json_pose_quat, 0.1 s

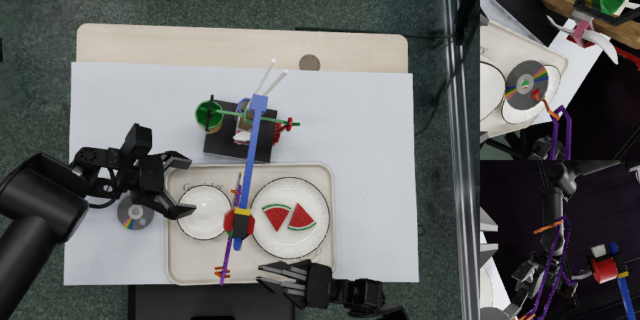R 126 -93 153, 27 95 18, 94 -21 -28, 13. L 287 44 104, -14 -90 -41, -84 -12 53, 98. Camera 298 16 867, 6 -8 -100, 1 -100 8
{"right": {"position": [0.126, -0.093, 0.153], "rotation": [0.545, -0.562, -0.311, -0.539], "gripper": 0.013}, "left": {"position": [0.287, 0.044, 0.104], "rotation": [0.500, 0.717, -0.438, 0.211], "gripper": 0.098}}

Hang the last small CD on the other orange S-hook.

{"right": {"gripper": 0.014}, "left": {"position": [0.279, 0.065, 0.096], "rotation": [0.431, 0.693, -0.549, 0.181], "gripper": 0.100}}
